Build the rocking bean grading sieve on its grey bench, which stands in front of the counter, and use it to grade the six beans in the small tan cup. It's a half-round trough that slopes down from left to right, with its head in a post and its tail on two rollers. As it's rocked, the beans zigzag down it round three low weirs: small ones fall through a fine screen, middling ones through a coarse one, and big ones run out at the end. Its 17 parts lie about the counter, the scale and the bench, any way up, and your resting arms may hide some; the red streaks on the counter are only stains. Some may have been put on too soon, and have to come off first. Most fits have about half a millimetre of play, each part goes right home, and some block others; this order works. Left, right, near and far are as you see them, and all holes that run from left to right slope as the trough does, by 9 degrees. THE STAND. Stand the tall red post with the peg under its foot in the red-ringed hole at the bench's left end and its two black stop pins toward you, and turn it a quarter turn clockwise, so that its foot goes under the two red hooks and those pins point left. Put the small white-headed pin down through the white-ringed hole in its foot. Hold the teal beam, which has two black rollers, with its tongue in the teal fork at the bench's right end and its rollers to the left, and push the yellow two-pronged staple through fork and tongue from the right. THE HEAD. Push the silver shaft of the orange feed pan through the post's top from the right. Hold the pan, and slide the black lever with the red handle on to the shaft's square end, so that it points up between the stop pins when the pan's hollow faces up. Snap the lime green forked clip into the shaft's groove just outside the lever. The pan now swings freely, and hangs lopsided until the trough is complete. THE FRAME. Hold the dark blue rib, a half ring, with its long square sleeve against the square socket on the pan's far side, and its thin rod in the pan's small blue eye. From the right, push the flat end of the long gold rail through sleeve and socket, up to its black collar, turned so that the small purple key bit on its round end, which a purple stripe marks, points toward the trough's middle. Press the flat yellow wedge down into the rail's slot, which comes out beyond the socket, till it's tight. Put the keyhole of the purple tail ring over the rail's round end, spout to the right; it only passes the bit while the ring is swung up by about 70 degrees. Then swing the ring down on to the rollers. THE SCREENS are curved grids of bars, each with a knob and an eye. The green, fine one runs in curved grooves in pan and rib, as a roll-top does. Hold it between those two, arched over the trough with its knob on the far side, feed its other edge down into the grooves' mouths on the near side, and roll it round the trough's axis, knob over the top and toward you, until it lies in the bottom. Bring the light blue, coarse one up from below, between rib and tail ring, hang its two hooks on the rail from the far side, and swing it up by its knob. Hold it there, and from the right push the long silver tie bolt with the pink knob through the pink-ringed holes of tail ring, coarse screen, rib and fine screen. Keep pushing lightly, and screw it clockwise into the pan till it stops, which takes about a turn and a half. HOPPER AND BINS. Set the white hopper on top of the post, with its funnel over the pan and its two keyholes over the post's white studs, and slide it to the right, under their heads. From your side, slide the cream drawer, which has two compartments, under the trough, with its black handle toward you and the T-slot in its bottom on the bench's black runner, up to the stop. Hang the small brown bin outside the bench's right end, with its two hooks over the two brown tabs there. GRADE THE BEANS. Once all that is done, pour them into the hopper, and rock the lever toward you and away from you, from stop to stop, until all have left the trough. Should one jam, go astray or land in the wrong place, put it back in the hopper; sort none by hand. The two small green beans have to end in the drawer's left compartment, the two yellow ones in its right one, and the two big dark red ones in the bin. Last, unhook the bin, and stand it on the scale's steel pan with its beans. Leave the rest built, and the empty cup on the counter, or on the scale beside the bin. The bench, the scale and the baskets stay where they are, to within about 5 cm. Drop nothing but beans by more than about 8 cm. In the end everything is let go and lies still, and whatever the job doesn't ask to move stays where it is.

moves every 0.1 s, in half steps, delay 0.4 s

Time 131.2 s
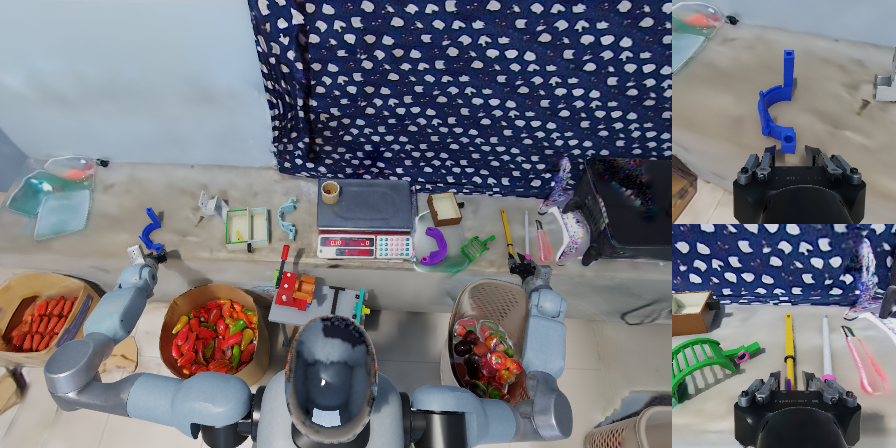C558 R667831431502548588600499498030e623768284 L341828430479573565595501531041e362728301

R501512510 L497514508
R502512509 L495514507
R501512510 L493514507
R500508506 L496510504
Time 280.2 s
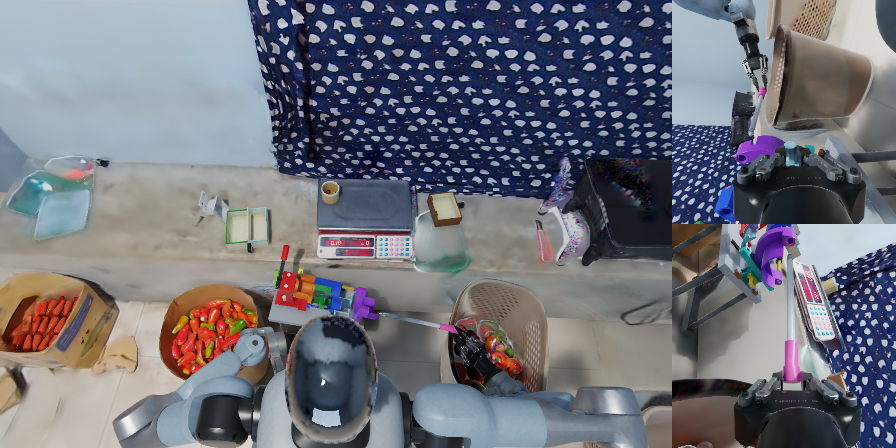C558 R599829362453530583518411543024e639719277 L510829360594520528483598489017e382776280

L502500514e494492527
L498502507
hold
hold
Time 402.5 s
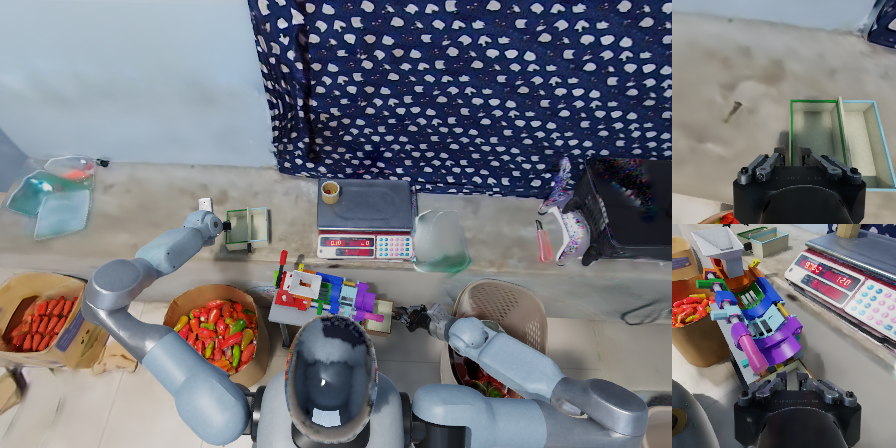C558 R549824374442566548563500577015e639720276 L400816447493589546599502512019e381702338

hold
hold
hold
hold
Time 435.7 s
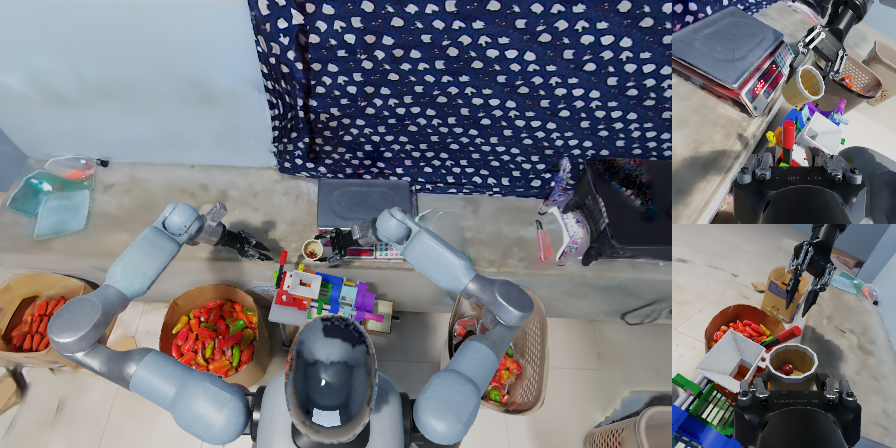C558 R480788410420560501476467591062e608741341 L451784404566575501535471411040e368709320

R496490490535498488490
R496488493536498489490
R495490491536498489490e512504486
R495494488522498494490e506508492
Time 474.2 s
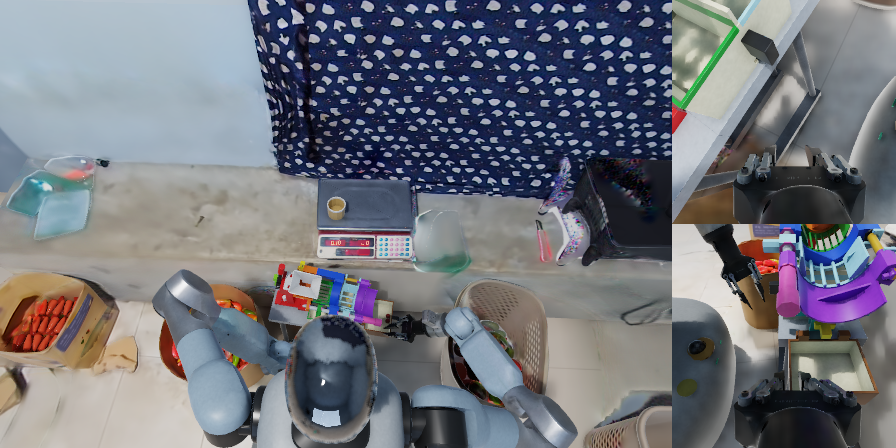C558 R542857365425566510514501599020e624766275 L475874355516593533539525411042e401741354

L467430529497502494500
L458410546500502492500
L461410540499504490500e418410445
L458416546497502494500e427418439
L455422554497498497500
L469448552499500501500
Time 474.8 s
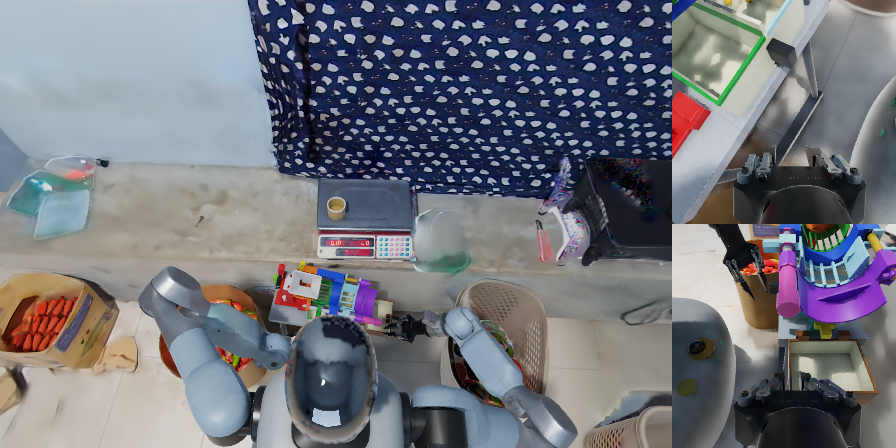C558 R542857365425566510514501599020e624766275 L471866359519593531538522410042e394732351

L477478540500498506500
L484492530498498507500
L489492526500500506500
L492492524501500504500e518476517
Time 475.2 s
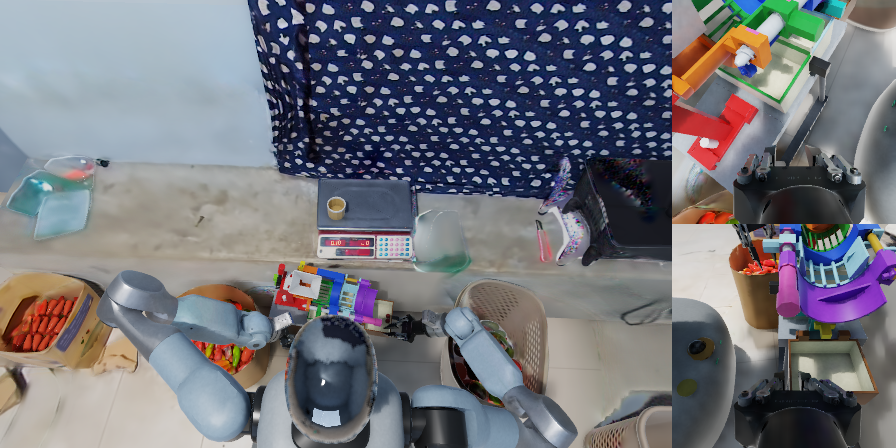C558 R542857365425566510514501599020e624766275 L463851367523593528537518409042e382717342

L492496518498498504500e520474520
L489496518
L489496518500500503500
L489496515498500504500
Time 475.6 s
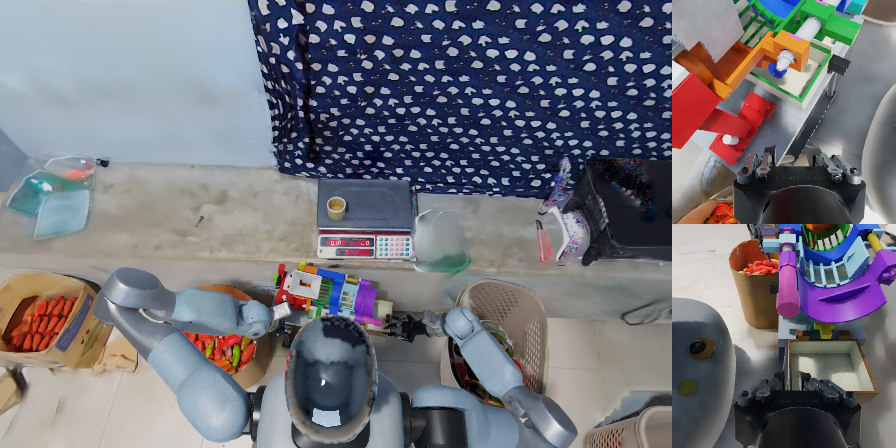C558 R542857365425566510514501599020e624766275 L460849372519594527537519409042e382713342

L494496514e520480517
L498496510e518482514
L496498504
hold
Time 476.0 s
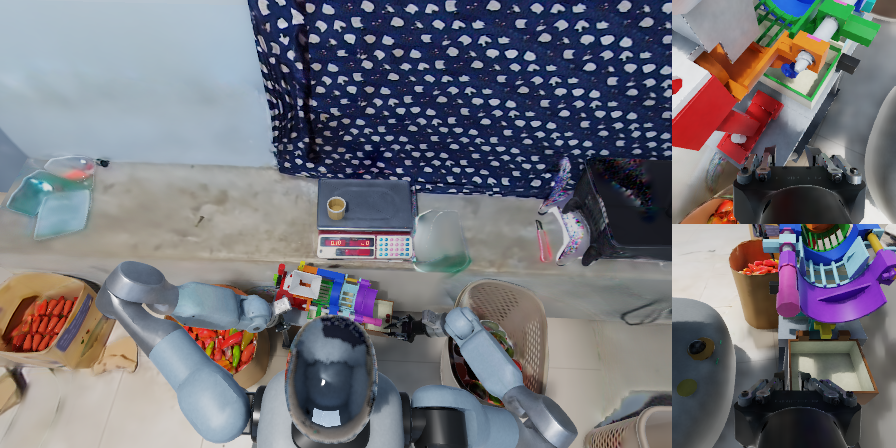C558 R542857365425566510514501599020e624766275 L458848375516595526537518409042e385709344

hold
hold
hold
hold
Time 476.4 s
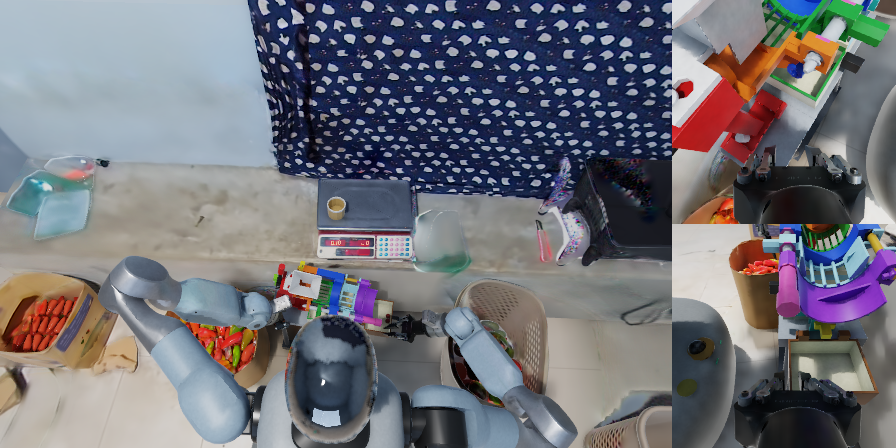C558 R542857365425566510514501599020e624767275 L458848376516595525537518409042e386707346

hold
R484516503 L494474487
R467534505 L487448474
R472528501 L494456478
R481520503 L496456477
R483520508 L487444471e486448467
R483516502 L494456478e500450482
R487514501 L494460481
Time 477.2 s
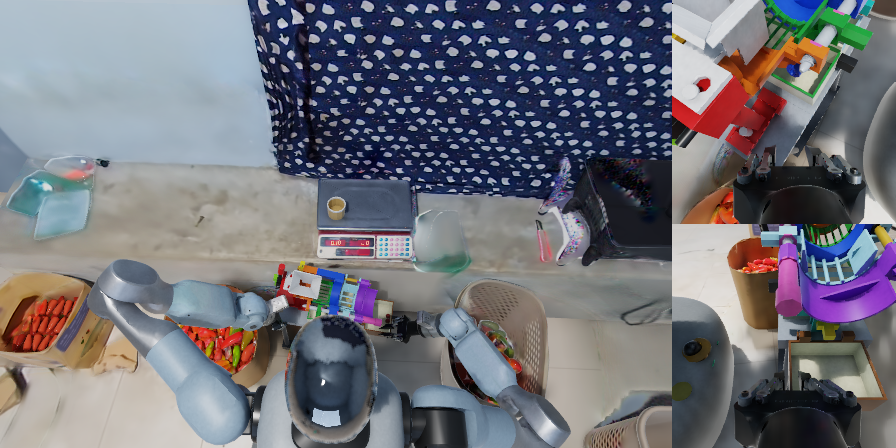C558 R538861366425565510514501599020e622770276 L456842374515595526538519409042e383703342

R488516505 L490458477
R484516503 L491456478
R493508501 L496474487e513458494
L496478490e522452504
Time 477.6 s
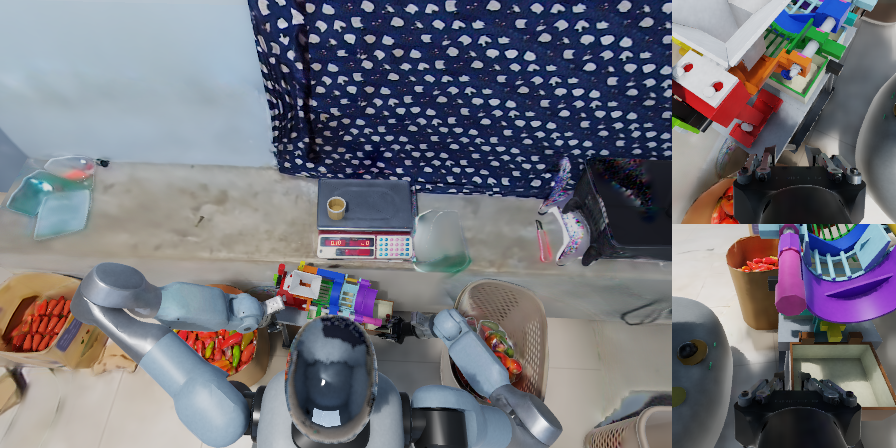C558 R535865366425565510514501599020e619773277 L454833370515595526538519409042e381695336

L492478488
L496478487
L498482489
L496486490e520466501
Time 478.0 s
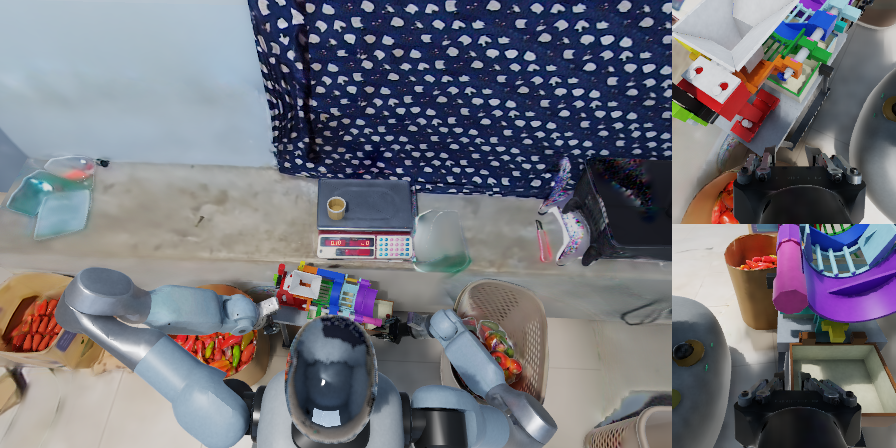C558 R532867367425565510514501599020e618775278 L452826366516595526538518409042e379688330

L498488491e527460506
L493488493
L496486493
L499490493
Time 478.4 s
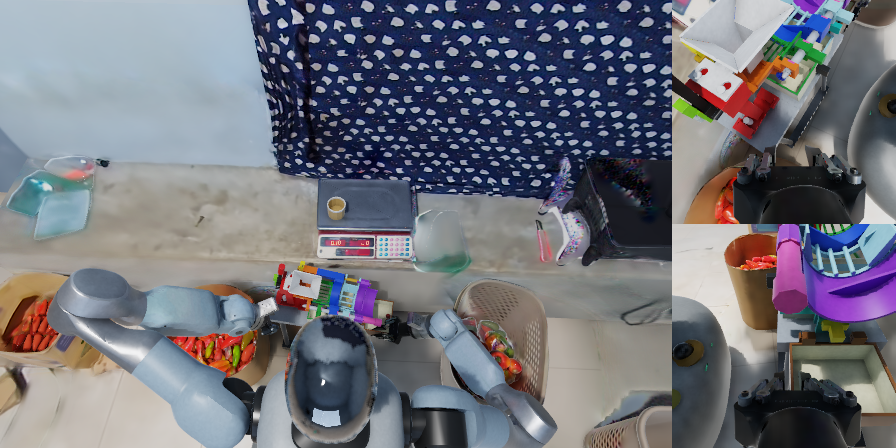C558 R532867367425565510514501599020e618775278 L452822364516595526538518409042e380683328

R500500500500498500480 L499496496e512484505
R500500500500498500480 Le514486509
R499500501500500500489
hold
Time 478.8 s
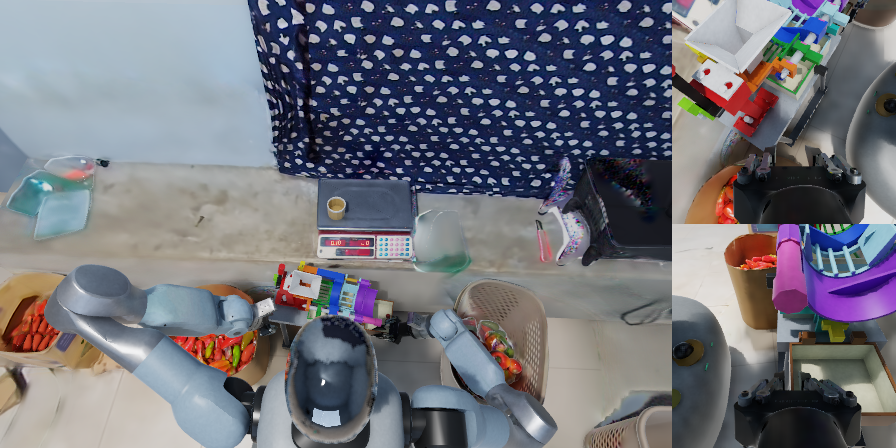C558 R533867367425565510514501599020e618775278 L451820363516595526538519409042e383678327

hold
hold
hold
hold
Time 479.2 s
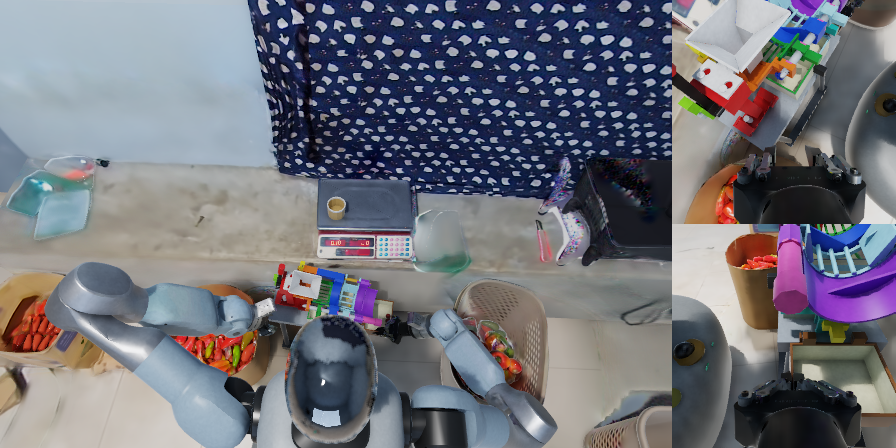C558 R533867367425566509513501599003e618775278 L450820363516595526537518409042e384676328

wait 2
R500496500
R500490500
R500484500500500497497
R500480500
R499484501
R499492501
R497496500
R497496500
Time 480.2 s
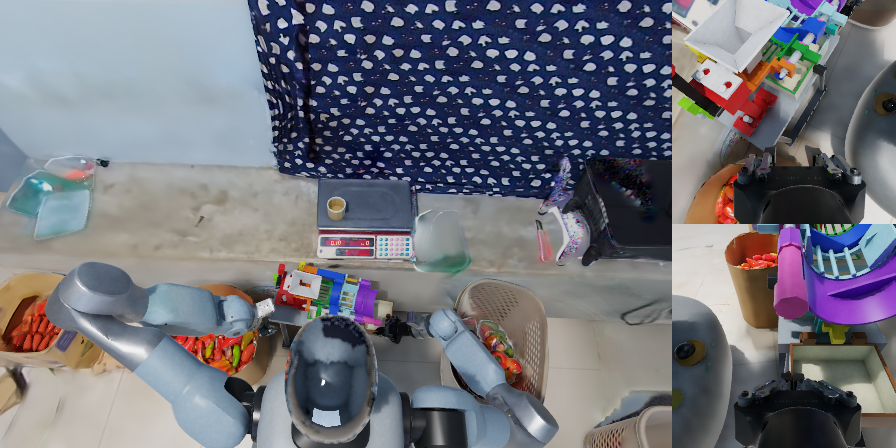C558 R533866367426567509514501599003e618774278 L450820363516595526537518409042e384676328

R499496499
R499496499
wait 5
R510498499
R520496498
R540498497
R553500493
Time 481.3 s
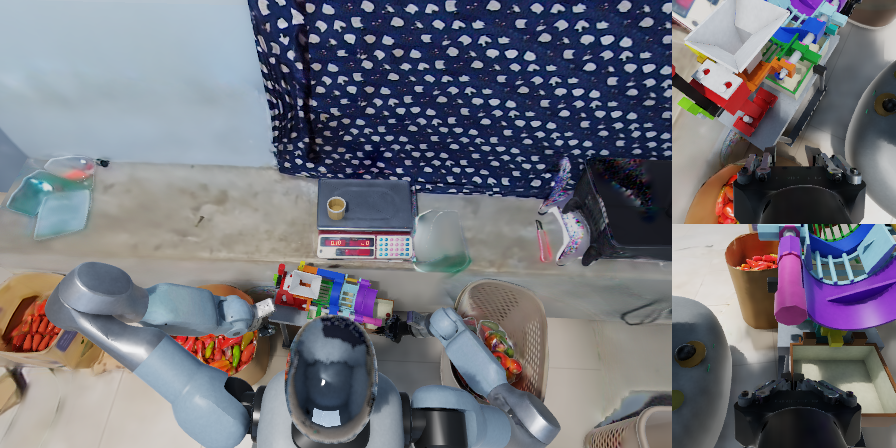C558 R533864367426567509513501599003e619773278 L451820363516595526537518409042e384676328

R559474509503500500497
R555448523505498503497
R542422543511496503497
R528408553511496503497
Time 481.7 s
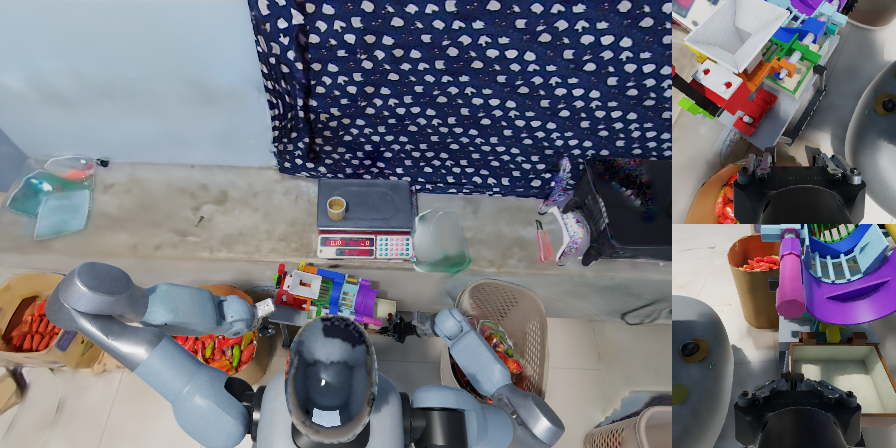C558 R537863366425566509513501599003e621771277 L451820363516595526537518409042e384676328

R517398558512496505497
R517400558512498505497
R517402558512498505497
R517404560511498503497e500498521
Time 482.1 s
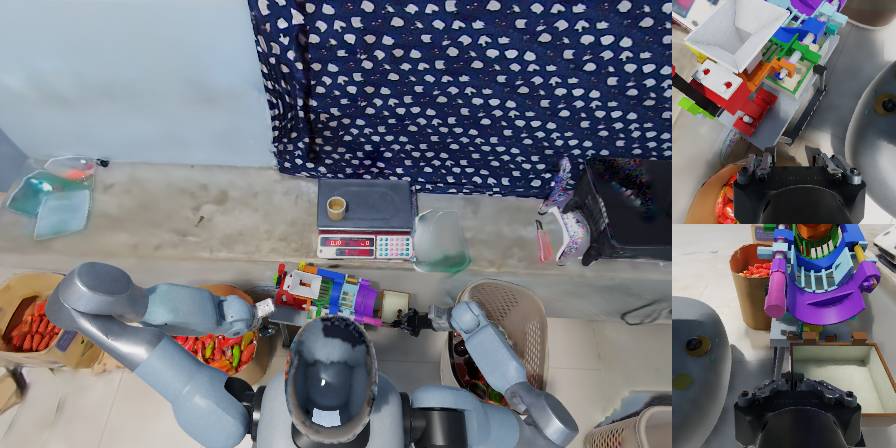C558 R546851371424564510511497599003e625765277 L451820363516595526537518409042e384676328

R510406569510500502497e494506532
R506408575510502505497
R501416582507506505497
R499424589504508502497
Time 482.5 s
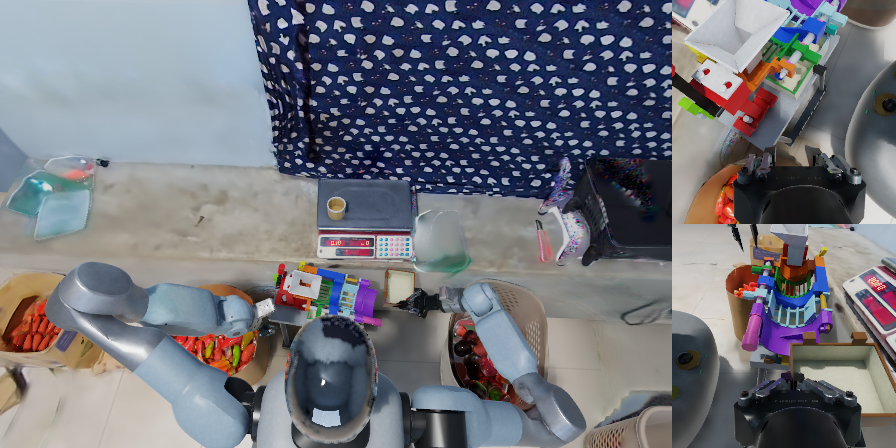C558 R549831382421560513508490599003e627761281 L451820363516595526537518409042e384676328

R491440580500508500497
R489456572499510499497
R486466566499510499497
R494478541
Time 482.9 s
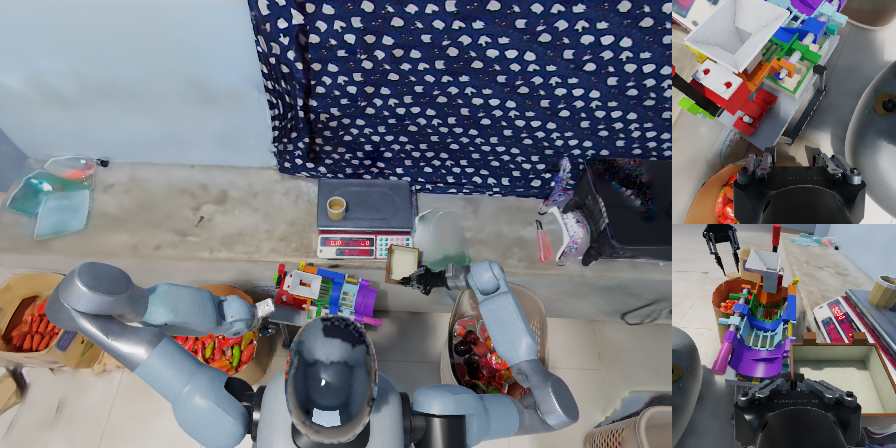C558 R550813396420557517511485598003e626763289 L451820363516595526537518409042e384676328

R489484542497506500497e495490537
R486486556494510500497e489490550
R481476568496512498497
R490486546497508497497
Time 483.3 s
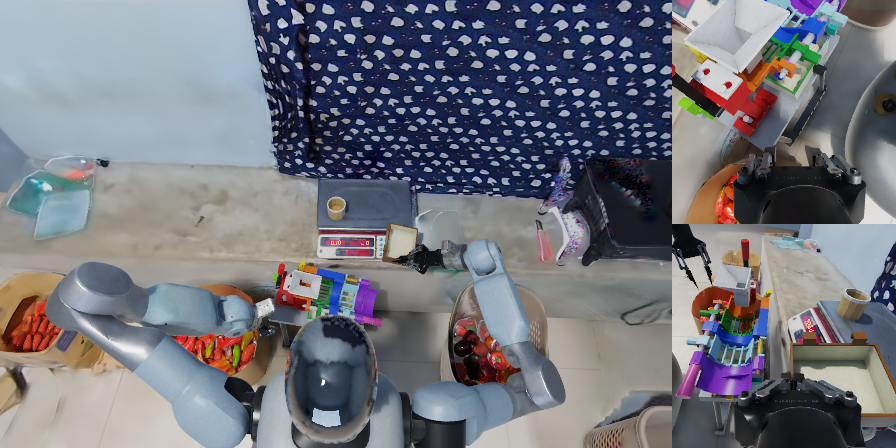C558 R547803410421557522516485598003e622764300 L451820363516595526537518409042e384676328

R488490546496508498497
R483494559493512498497
R474486569493512498497
R488492546496508498497
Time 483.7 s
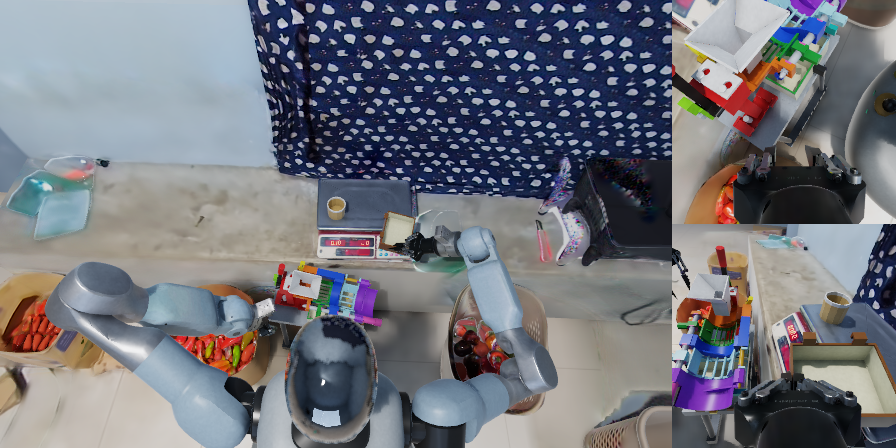C558 R544800420423558525522488597003e619763309 L451820363516595526537518409042e384676328

R488492546496510498497
R484496560492514497497e477482550
R471488569493514498497e468478561
R488492546496508498497
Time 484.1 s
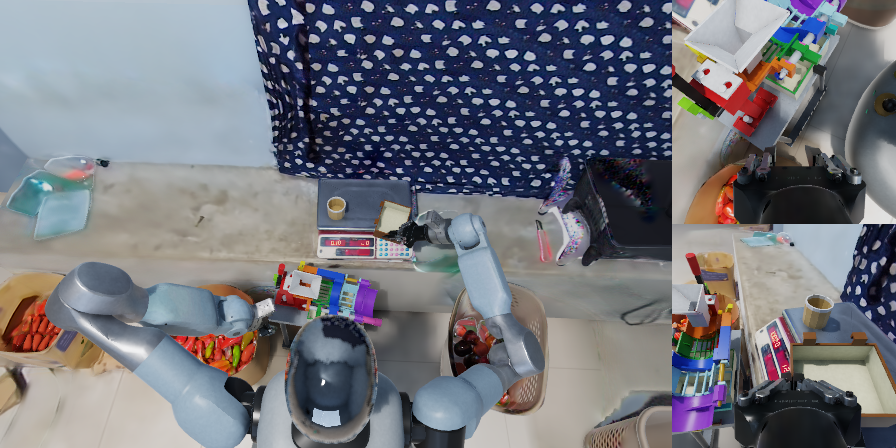C558 R540797430425560527528492596003e614763319 L451820363516595526537518409042e384676328

R489496545495508497497
R484496560493514495497
R474488567495514497497
R488494543496508498497
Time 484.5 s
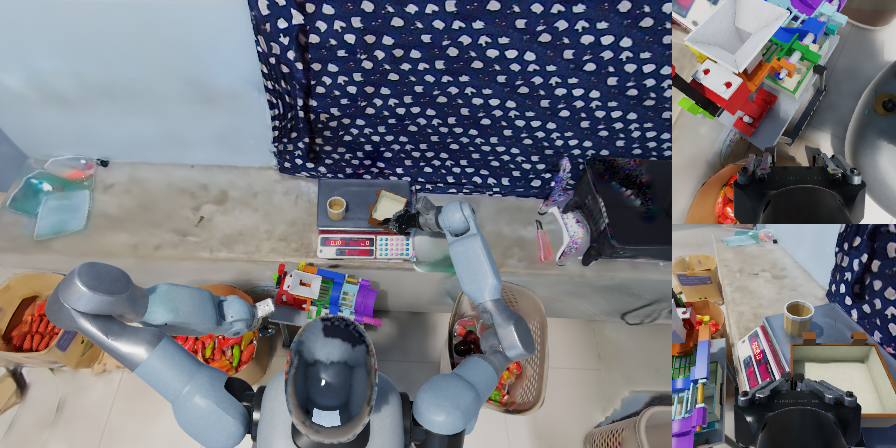C558 R536796441428562531536496593003e609760328 L451820363516595526537518409042e384676328

R495508537496508498497
R494520535495508497497
R488520532495506497497
R496514525497506497497
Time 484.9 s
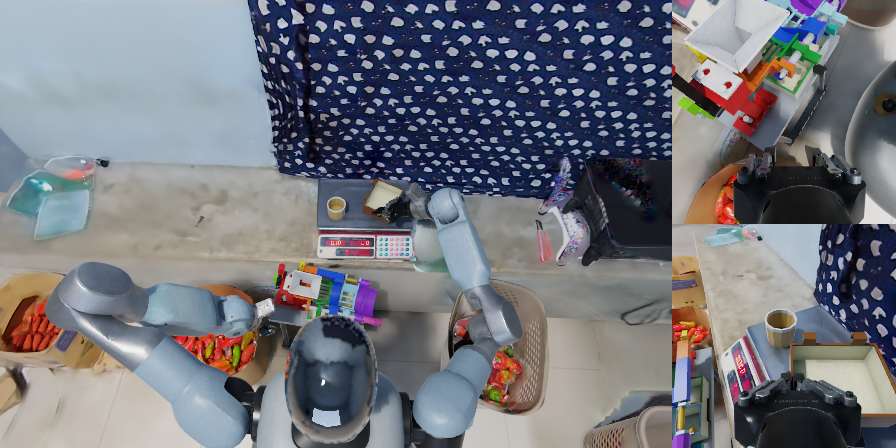C558 R532794451431564533542499591003e603758336 L451820363516595526537518409042e384676328

R502516514
R504520504
R503522500
R503522500
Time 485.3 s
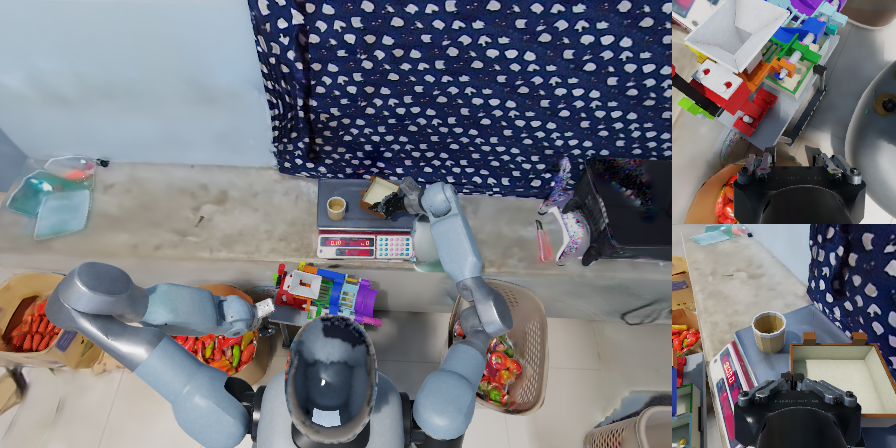C558 R530797457433566534546501589003e598757341 L451820363516595526537518409042e384676328

R501520501e503494500
R501520501e504494502
R505516503
R505508503
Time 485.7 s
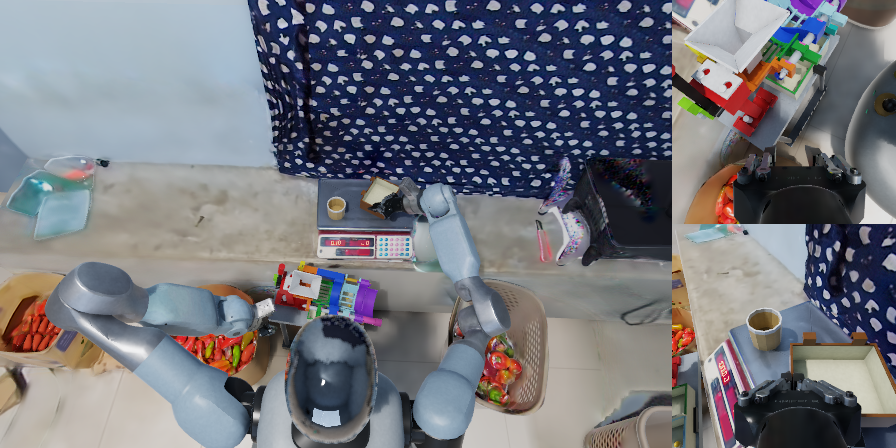C558 R530799458434566535547501588003e597757341 L451820363516595526537518409042e384676328

R504504502
hold
hold
hold
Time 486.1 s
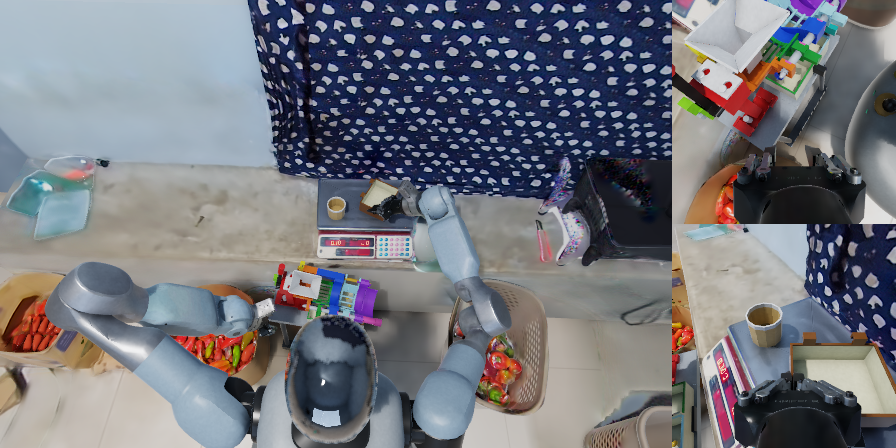C558 R530802458434566535547501588003e598757341 L451820363516595526537518409042e384676328

hold
hold
hold
hold
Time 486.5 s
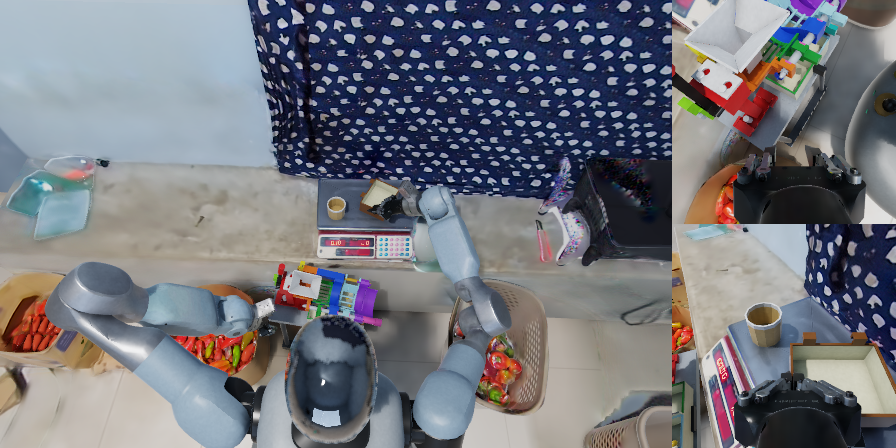C558 R530803459434566535547501588003e598757341 L451820363516595526537518409042e384676328

hold
R501504501
R501508501
R500512503
R497514500
R499516499
R499514499
R499510499
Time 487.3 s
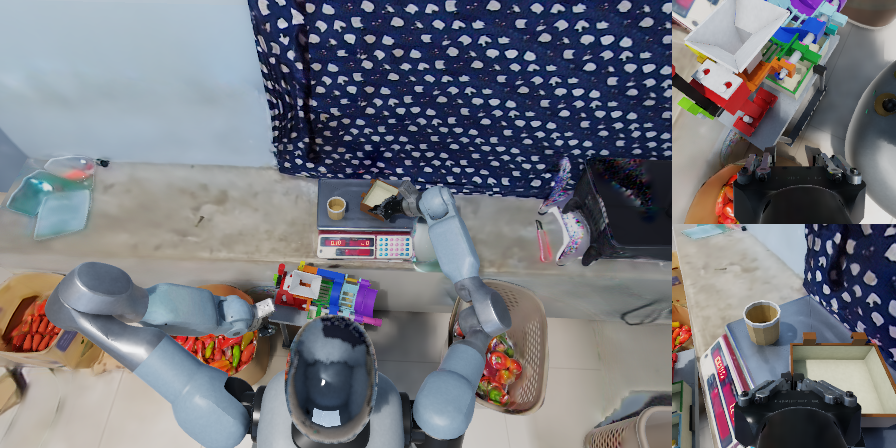C558 R531803459434566535548500588003e598757341 L451820363516595526537518409042e384676328

R497504500
hold
hold
hold
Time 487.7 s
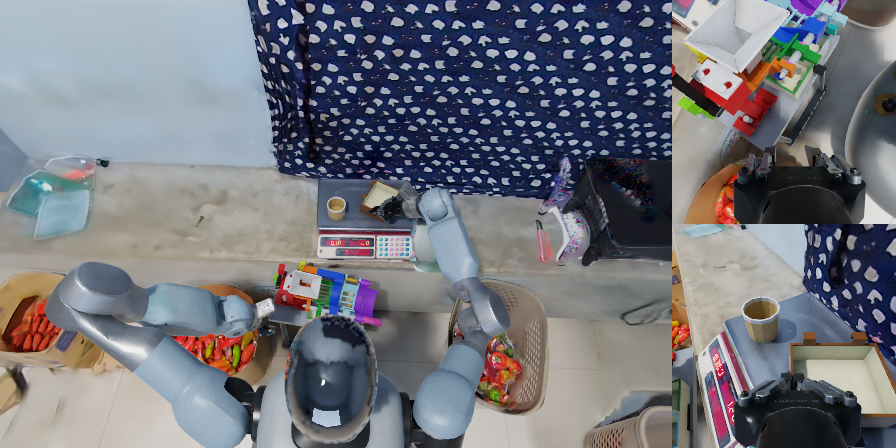C558 R531806459434567535548501588003e597758341 L451820363516595526537518409042e384676328

R500500500
hold
hold
hold
R500500500500500500516
R500500500500500500516
R500500500500500500513
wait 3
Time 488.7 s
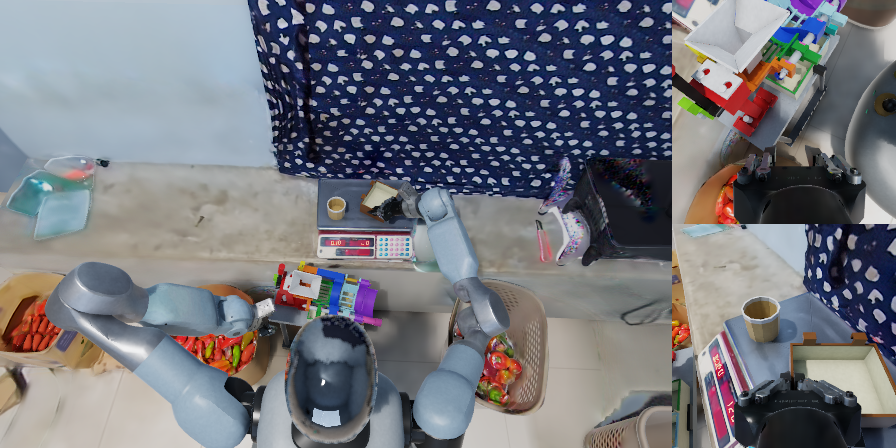C558 R531806459434566535548501588010e597758341 L451820363516595526537518409042e384676328

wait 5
R518480490
R534460478
R540446467
R529442458
R522440443
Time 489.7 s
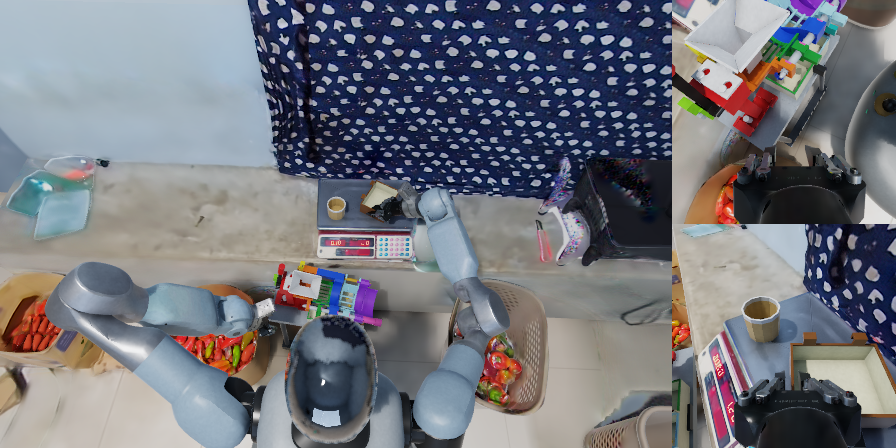C558 R531805459434567535547501588018e598758340 L451820363516595526537518409042e384676328

R518436433
R517434429
R514436426
R515468454
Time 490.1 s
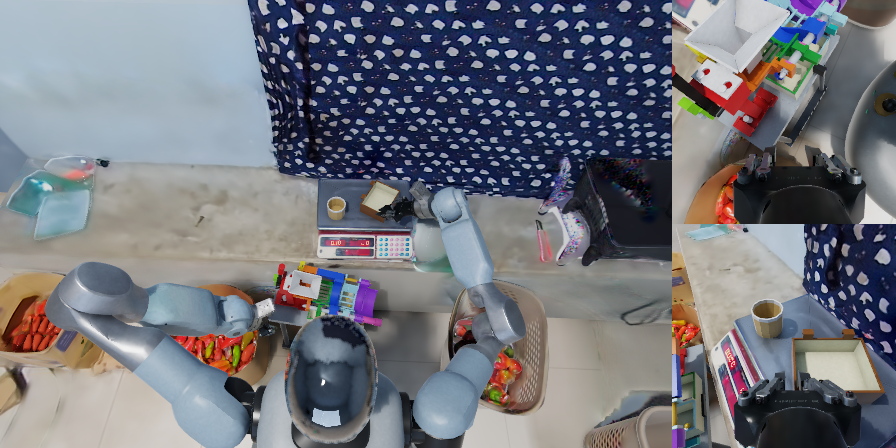C558 R539796451435567535548501588018e607755335 L451820363516595526537518409042e384676328

R501492483
R493504495
hold
hold
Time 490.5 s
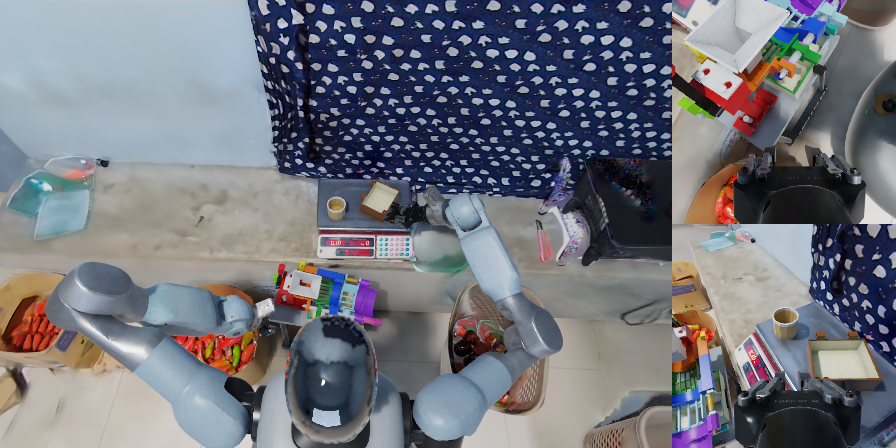C558 R543783438434566536548501588018e620745325 L451820363516595526537518409042e384676328

hold
hold
hold
hold
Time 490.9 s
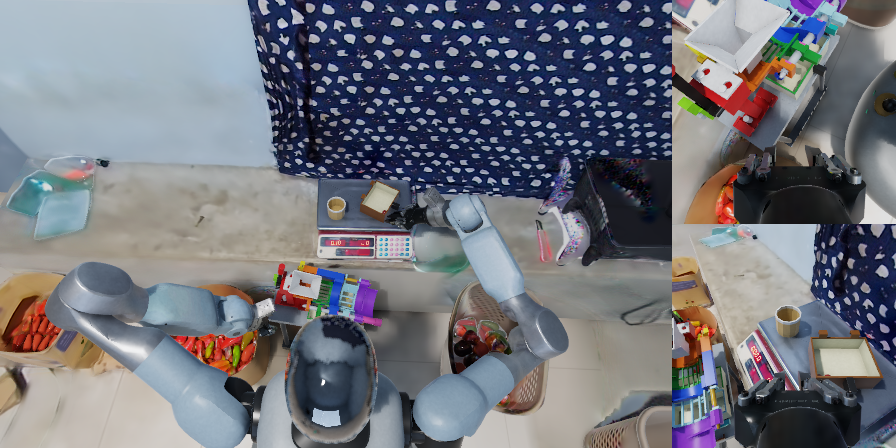C558 R543783437434567535548501588018e622743324 L451820363516595526537518409042e384676328

hold
hold
hold
hold
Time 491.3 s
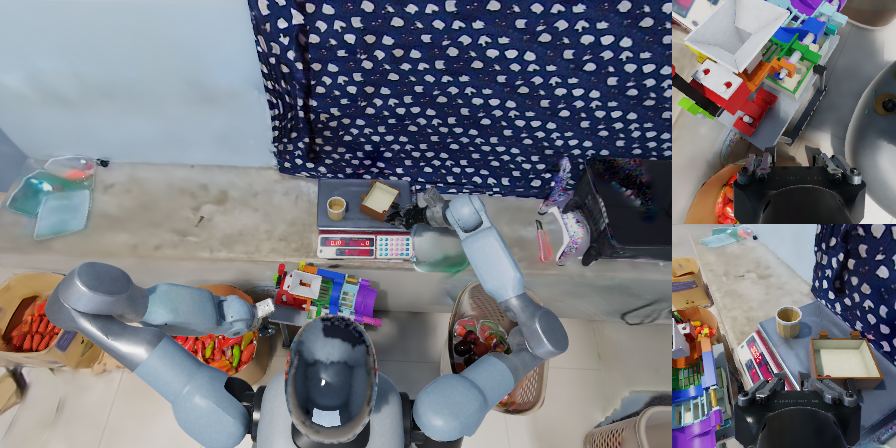C558 R543783437434567535548500588018e622743324 L451820363516595526537518409042e384676328

hold
hold
hold
hold
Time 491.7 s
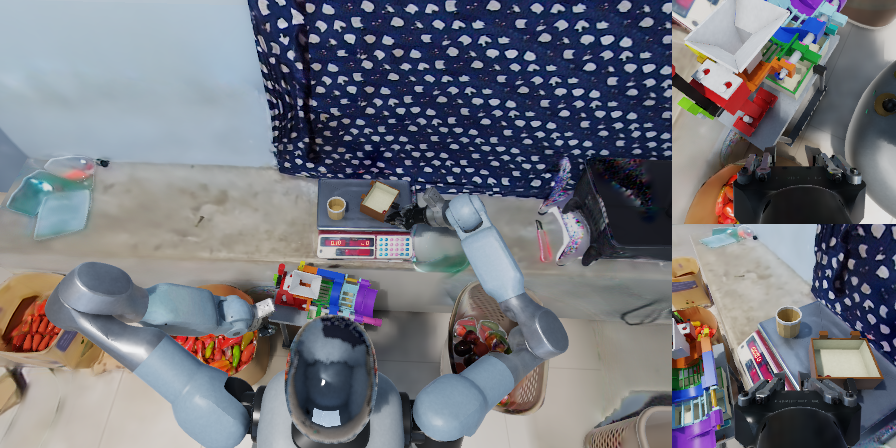C558 R543783437434567535548501588018e622743324 L451820363516595526537518409042e384676328

hold
hold
hold
hold
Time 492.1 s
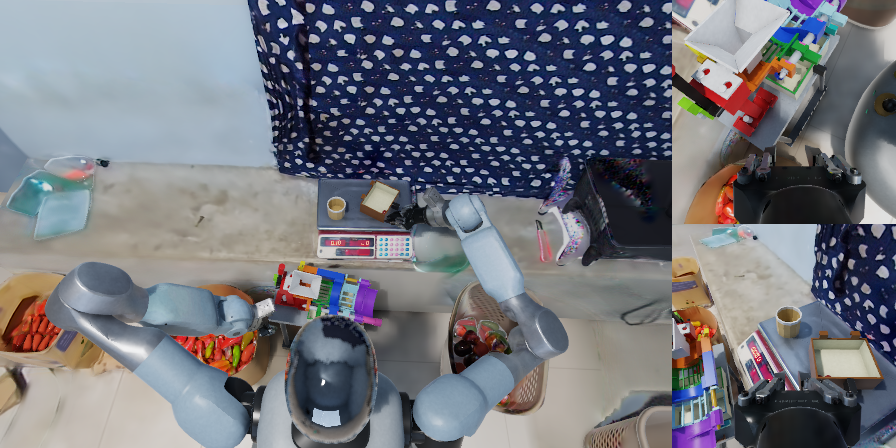C558 R543783437434567535548501588018e622743324 L451820363516595526537518409042e384676328

done
